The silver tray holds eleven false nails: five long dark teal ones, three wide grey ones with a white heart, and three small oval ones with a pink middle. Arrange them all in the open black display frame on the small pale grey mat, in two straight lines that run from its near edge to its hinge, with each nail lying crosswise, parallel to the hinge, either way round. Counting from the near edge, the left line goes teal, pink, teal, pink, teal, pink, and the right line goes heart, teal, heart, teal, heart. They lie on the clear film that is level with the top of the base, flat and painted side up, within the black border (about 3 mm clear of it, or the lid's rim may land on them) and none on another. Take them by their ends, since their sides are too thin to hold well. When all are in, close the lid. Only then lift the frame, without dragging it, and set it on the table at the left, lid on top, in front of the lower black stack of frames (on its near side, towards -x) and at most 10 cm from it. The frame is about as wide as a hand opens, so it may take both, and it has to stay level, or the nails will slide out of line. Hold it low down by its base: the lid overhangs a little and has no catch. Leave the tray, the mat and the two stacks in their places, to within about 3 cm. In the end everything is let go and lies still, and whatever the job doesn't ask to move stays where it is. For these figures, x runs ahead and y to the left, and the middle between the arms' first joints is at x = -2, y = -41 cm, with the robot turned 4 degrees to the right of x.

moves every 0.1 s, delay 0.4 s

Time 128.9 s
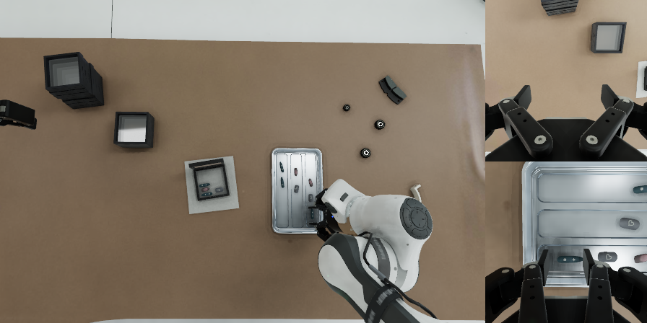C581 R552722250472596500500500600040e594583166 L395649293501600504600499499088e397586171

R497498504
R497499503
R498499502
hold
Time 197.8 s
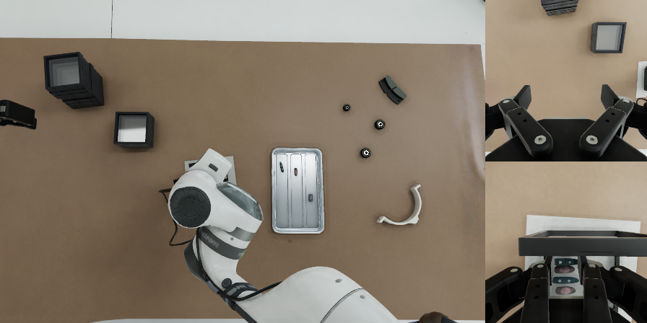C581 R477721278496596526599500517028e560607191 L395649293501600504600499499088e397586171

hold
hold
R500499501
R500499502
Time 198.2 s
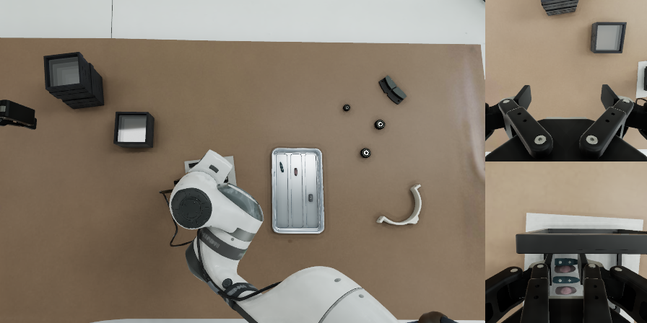C581 R477722277495596527599500517028e560607191 L395649293501600504600499499088e397586171

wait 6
R500499501500500500514
R500499501500500500507
R500499501500500500507
hold
hold
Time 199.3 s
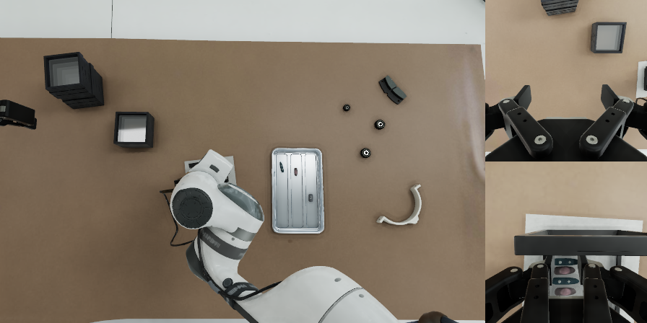C581 R477722278495596527599500517028e560607191 L395649293501600504600499499088e397586171

hold
hold
hold
hold
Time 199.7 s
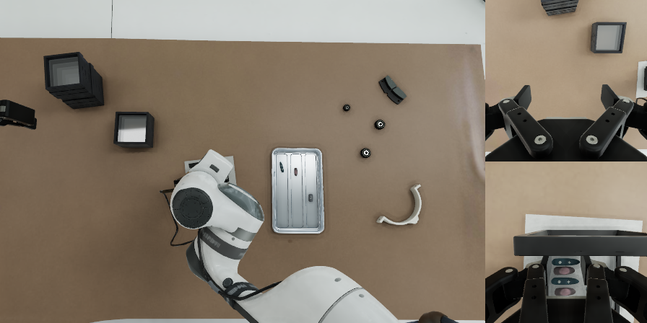C581 R477722278495596527599500517035e560607191 L395649293501600504600499499088e397586171

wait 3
R500499500
R500498500
R500496500
R500495499
R501493498
R502491498
R502488495
R503485493
R505482489
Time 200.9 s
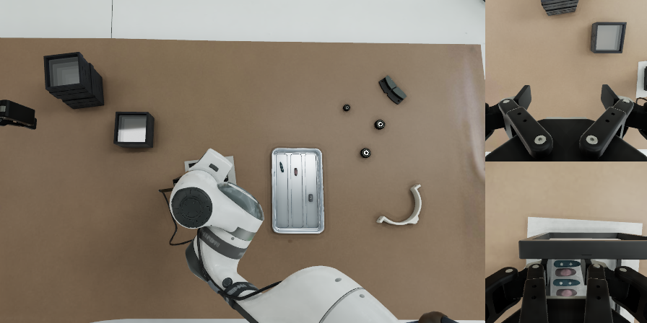C581 R476721279494596527599501517035e560607191 L395649293501600504600499499088e397586171

R505480486
R506483485
R507487485498498499500
R511491485498496499500
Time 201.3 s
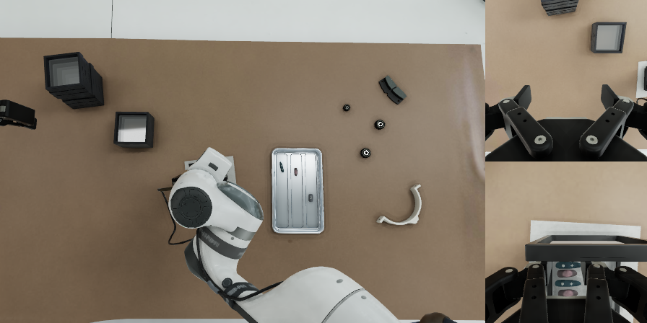C581 R476718279494596528599501517035e560606190 L395649293501600504600499499088e397586171

R514494485498494499500
R519495485497490499505
R522495486497488500505
R525495486497484500505
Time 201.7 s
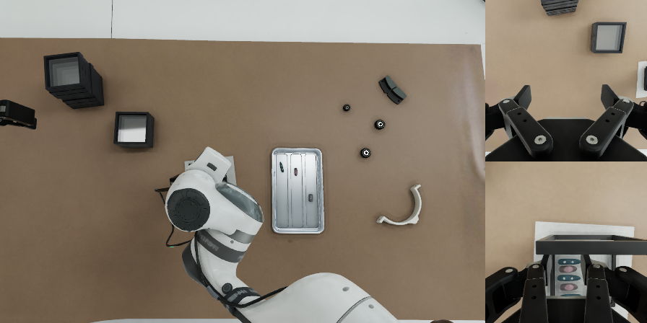C581 R476714279494596529598501517035e562604189 L395649293501600504600499499088e397586171

R527495486496482501500
R529496485495480501500
R530496485494478500500
R531496486493476499500
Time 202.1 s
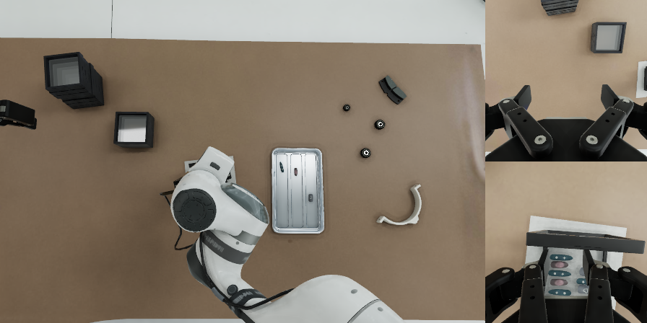C581 R480713278494596528596498527040e564602189 L395649293501600504600499499088e397586171

R531497487493475499500
R532497488493475499500
R532498488493475498500
R532497488494475498500
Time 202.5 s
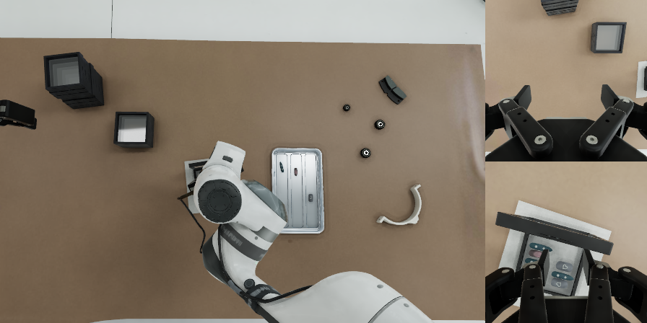C581 R488713278490597523588498547040e570600189 L395649293501600504600499499088e397586171

R531497489494475498500
R531496489496475500500
R531496489497475501500
R532496489498474503500
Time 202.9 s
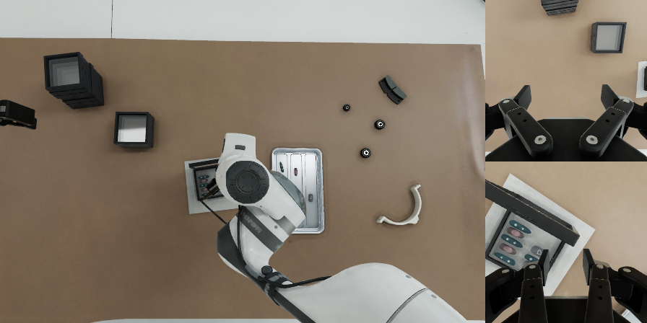C581 R496714280488598516573498568040e575598191 L395649293501600504600499499088e397586171

R532495490499474505500
R531495491501475507500
R531495492502475509500
R531496492502475510500
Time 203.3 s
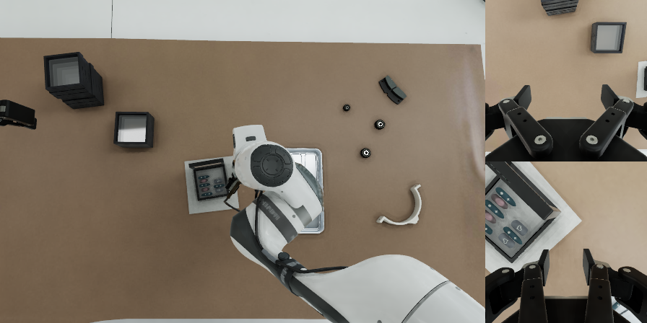C581 R505714282486598510553499585040e580597192 L395649293501600504600499499088e397586171

R531496492502475510500
R531496493502476510500
R530496494502476511500
R527498493501478509500
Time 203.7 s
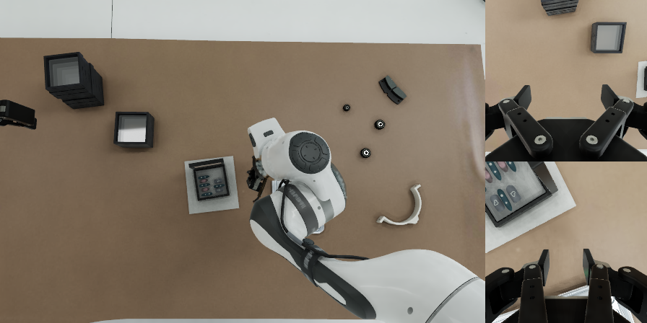C581 R513713283477597506529501596040e586595192 L395649293501600504600499499088e397586171

R525499491500479508500
R519503489498481506500
R514506489498483506500
R508511491498487505500
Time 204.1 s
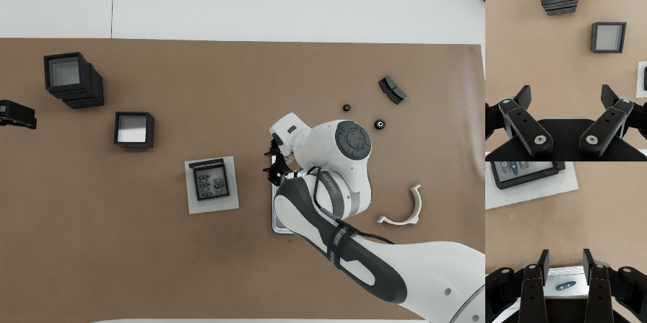C581 R523713286466594502505500600040e592595192 L395649293501600504600499499088e397586171

R503513492498490505500
R499513493497492505500
R496512493497494505500
R495510495497496504500
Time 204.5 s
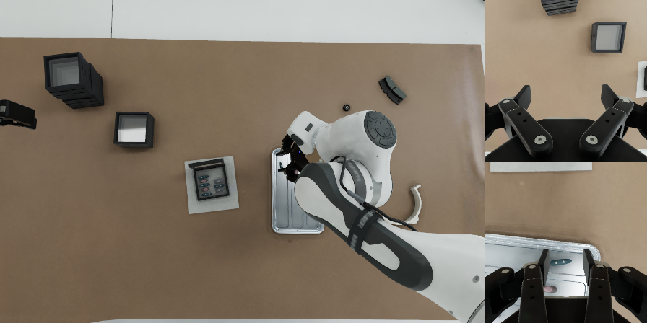C581 R531714285464593496487499599040e596595193 L395649293501600504600499499088e397586171

R494509496498497504500
R494508497498497504500
R495508498499497504500
R495506499499498504500
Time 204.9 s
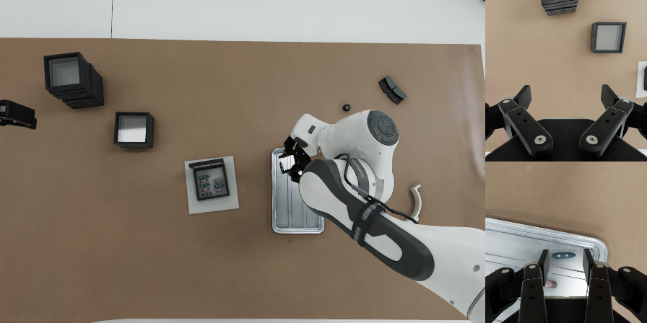C581 R533718284464593494482500598040e597596195 L395649293501600504600499499088e397586171

R495504500499499504500
R495502500499499504500
R494501500499499504500
R494501500499499503500
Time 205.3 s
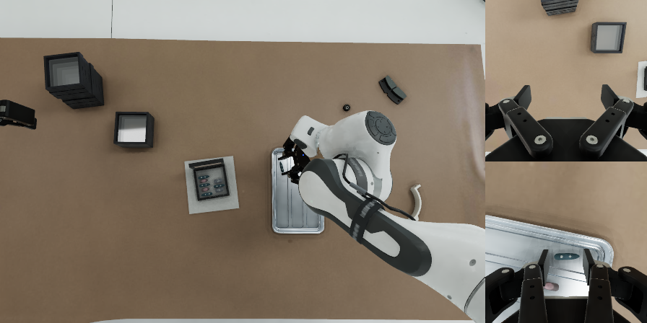C581 R533721283464593492480501598040e597597196 L395649293501600504600499499088e397586171

R494500500499499503500
R494500500499499503500
R496500499
R498500499
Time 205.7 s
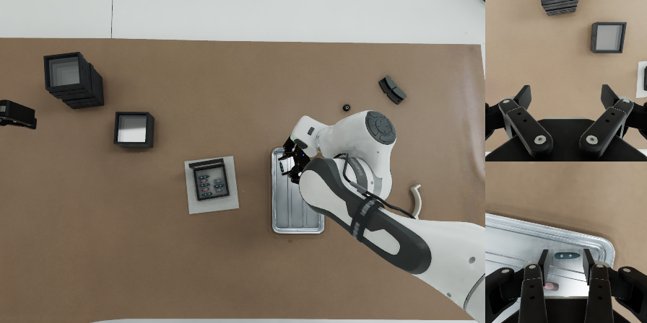C581 R533721284463593492480501598040e598597197 L395649293501600504600499499088e397586171

hold
hold
hold
hold
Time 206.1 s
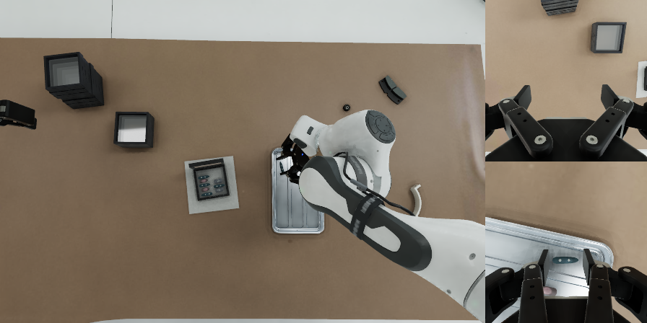C581 R531721284461592491479501598040e598598198 L395649293501600504600499499088e397586171

hold
hold
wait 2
R501502500
R501505500
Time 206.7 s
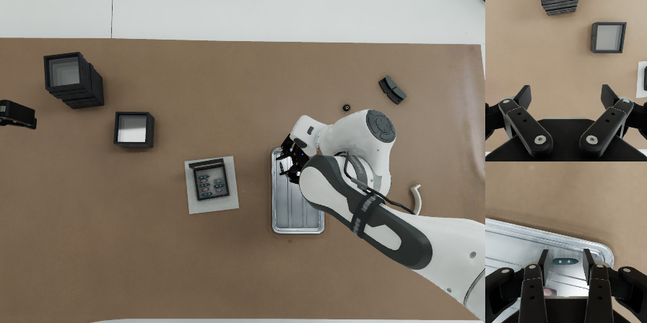C581 R531721284461591491479501598040e598598198 L395649293501600504600499499088e397586171

R501505500
R501507500
R501509500
R501509500
R501509501
R501507501
R501506502
R501505503
R501505503
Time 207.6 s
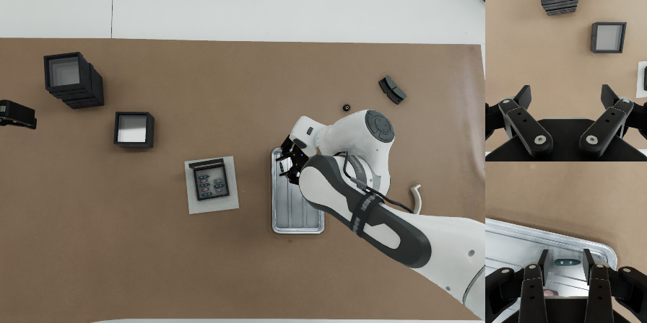C581 R531722283460591490479502598040e598599199 L395649293501600504600499499088e397586171

R501505503
R501504502
R501503501
R501502500
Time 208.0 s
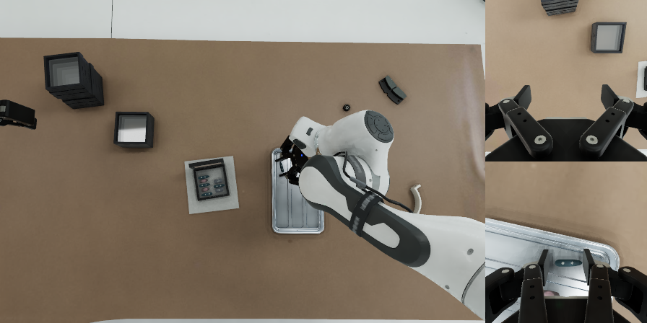C581 R531723283460591490479502598040e598599199 L395649293501600504600499499088e397586171

hold
hold
hold
hold
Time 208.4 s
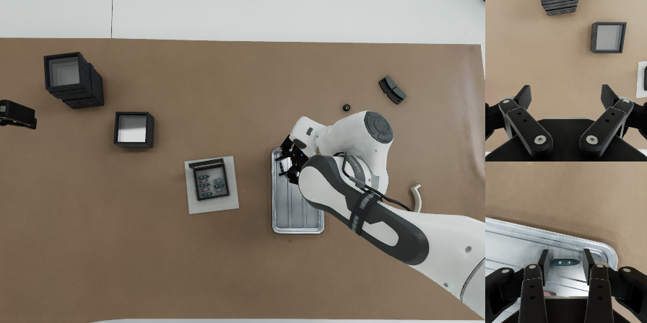C581 R531724284460591490479501598040e598599199 L395649293501600504600499499088e397586171

R502499500501500500460
R502499500501500500460
R502499499500500500461
R502500497500500499472
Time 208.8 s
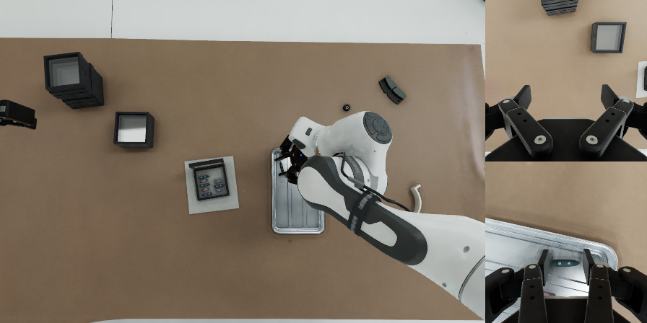C581 R531724284460591491479501598040e598599200 L395649293501600504600499499088e397586171

R502500497500500499472
R502500497500500499472
R502500497
R502500497
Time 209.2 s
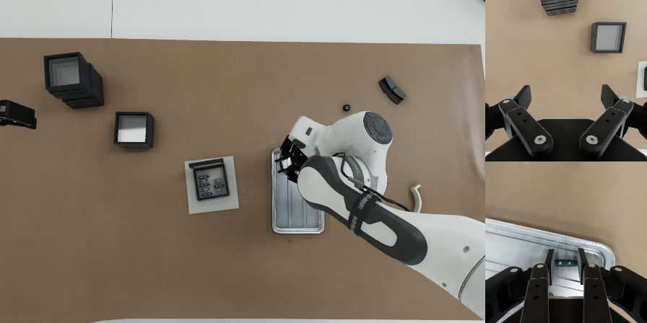C581 R531724284460591491479500598028e598599199 L395649293501600504600499499088e397586171

R502500497
R502500497
R502500497
R502500497
R501500498
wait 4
R500498500
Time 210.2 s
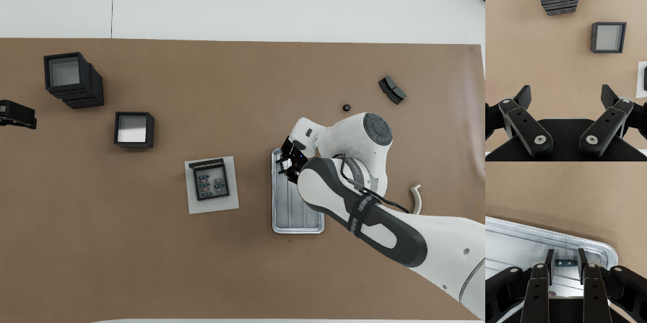C581 R531724283461592491479500598028e598599199 L395649293501600504600499499088e397586171

R501495499
R500487499499501500490
R499478499499502500490
R496472500499505501490
R493468500499507501490
R489470498499509500490
R484473495499511500490
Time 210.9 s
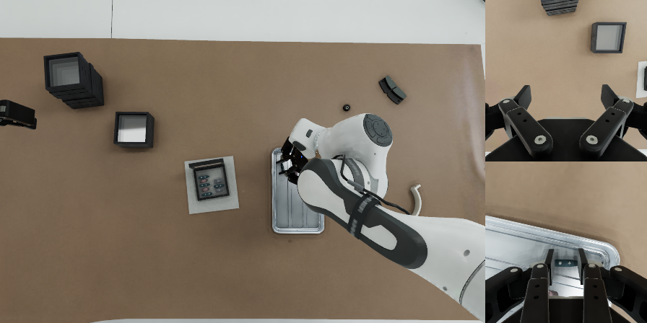C581 R532723283461592492479500598028e598598198 L395649293501600504600499499088e397586171

R480478493499515499490
R477482493500517498490
R475487493501520496490
R475491493501522493490
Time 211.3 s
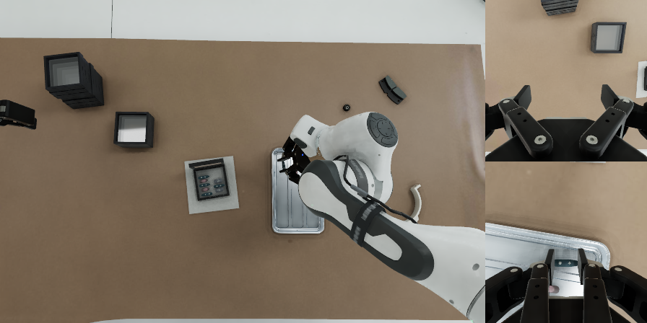C581 R531717283463593495487500599028e596595194 L395649293501600504600499499088e397586171

R476493493500524491490
R475494493500524491490
R475494494499525491490
R476494494499525492490
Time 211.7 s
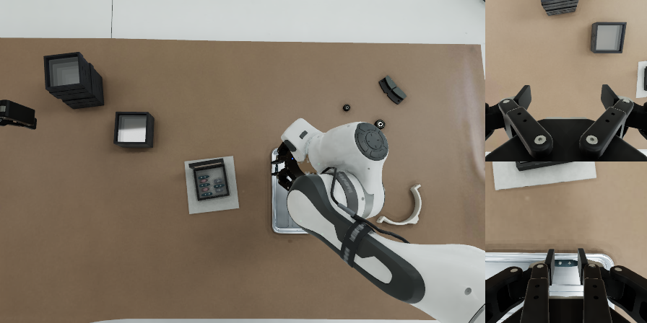C581 R524714280467594500506502600028e593593190 L395649293501600504600499499088e397586171

R476494495498525493490
R475494496498525495490
R475493497498525497490
R475493498499525499490
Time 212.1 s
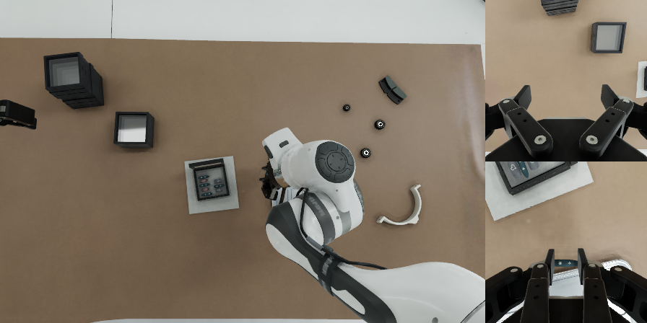C581 R517714276479598506531501595028e588592187 L395649293501600504600499499088e397586171

R474493500500524501490
R474493501501524503490
R473492503504525505490
R472492505506525506490
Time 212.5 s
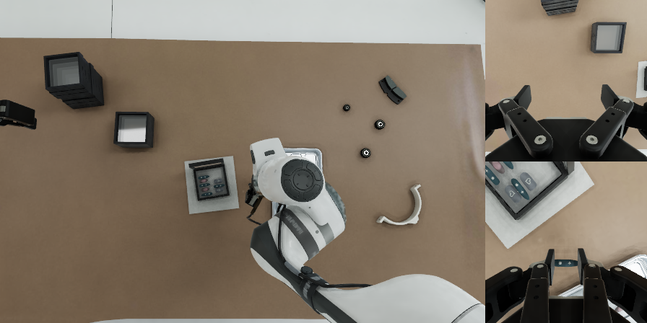C581 R511714272485598510555500584028e583592185 L395649293501600504600499499088e397586171

R472494505508525507490
R473496504509524507490
R473497506510524507490
R473497508509524506490
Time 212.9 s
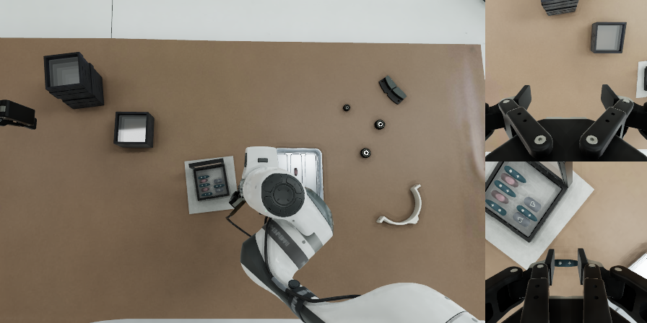C581 R504713271486598516574500567028e580592184 L395649293501600504600499499088e397586171

R474498511508522505490
R473500514507521505490
R474504518505518504490
R473507522504515503490
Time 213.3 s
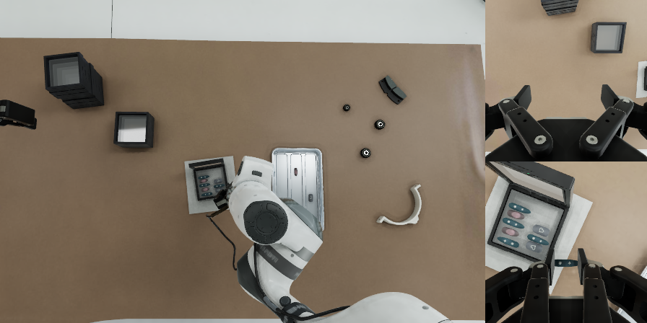C581 R497713271486595529589499546028e577592182 L395649293501600504600499499088e397586171

R477508522503510502490
R479511522502508500490
R482511521501507500490
R483511520501506499490
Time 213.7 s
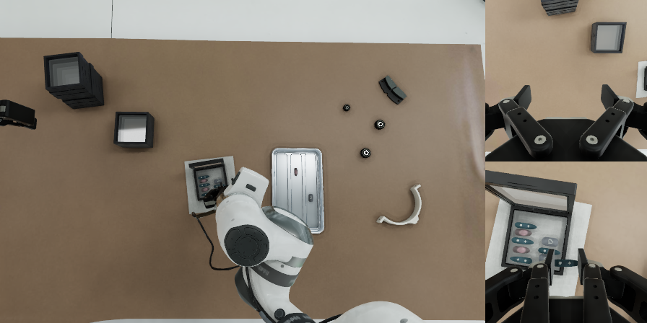C581 R493712271489592537596501527028e573593181 L395649293501600504600499499088e397586171

R484511518501505499490
R486511516501504499490
R486512515501503499490
R488511514
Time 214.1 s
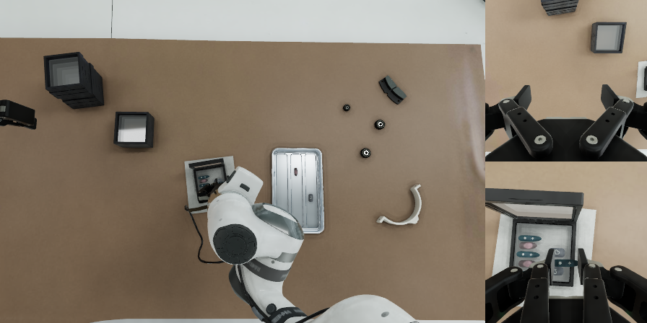C581 R490714274491592538598501521028e570595183 L395649293501600504600499499088e397586171

R488508513
R488505513
R488503513
R489502512
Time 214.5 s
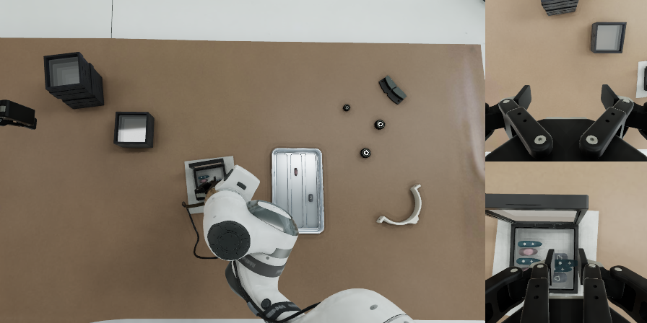C581 R489717275492592538598501518028e568597184 L395649293501600504600499499088e397586171

R490502511
R491501509
R494499507
R497498504
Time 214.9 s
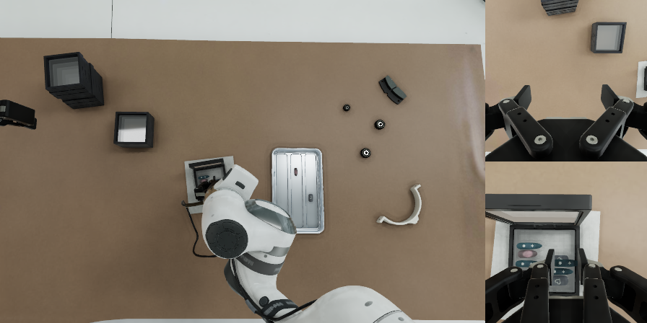C581 R489718276493592538598501518028e567598185 L395649293501600504600499499088e397586171

R500497501
R502497499
R502498498
R503498497
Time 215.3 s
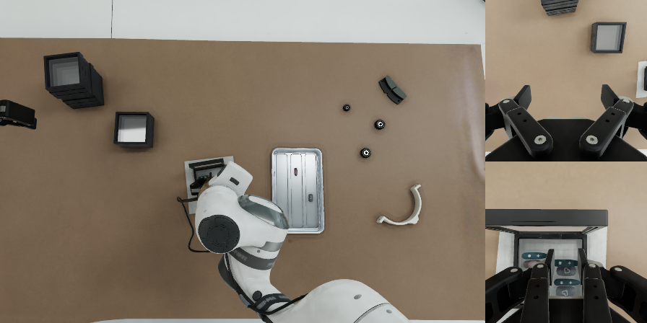C581 R486719278493592539599500517028e565600186 L395649293501600504600499499088e397586171

R503498497
R503498497
R503498497
R503498497
R503498497
R502501498
R502503498
R502505498
R502506498
R501506498
R500505499
R499505499
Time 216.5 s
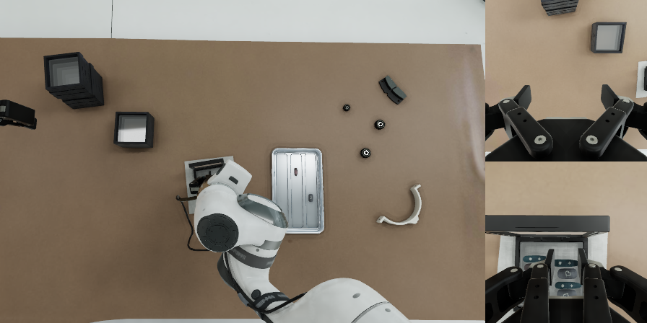C581 R486719278493592539599500517028e565600187 L395649293501600504600499499088e397586171

R499504500
R499504500
R498504500
R498504500
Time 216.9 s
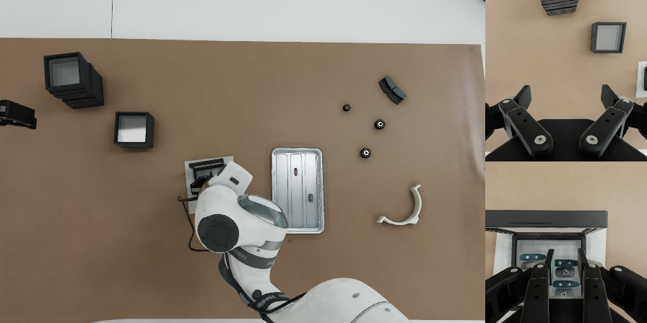C581 R487720278494592539599499517028e565600187 L395649293501600504600499499088e397586171

R498504500
R498503500
R497503501
R498502501
R498502501
R498502501
R499501501
hold
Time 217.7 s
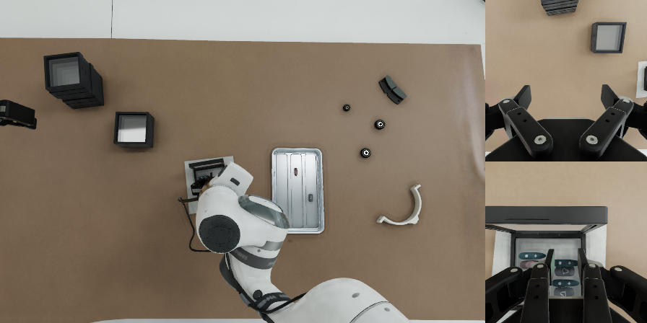C581 R487720278493592539599500517028e565600187 L395649293501600504600499499088e397586171

hold
hold
hold
hold
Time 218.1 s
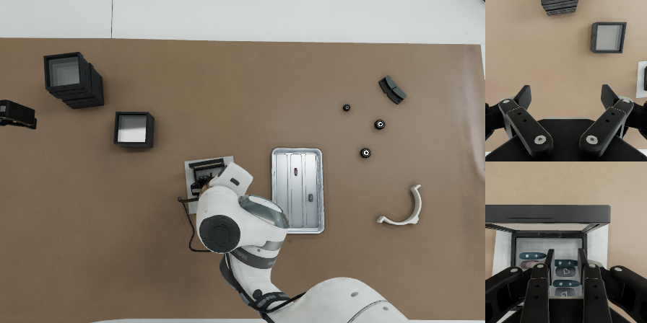C581 R487721278493592539599500517028e565601187 L395649293501600504600499499088e397586171

hold
hold
hold
hold
R499500502
R499500502
R499500502
R499501502
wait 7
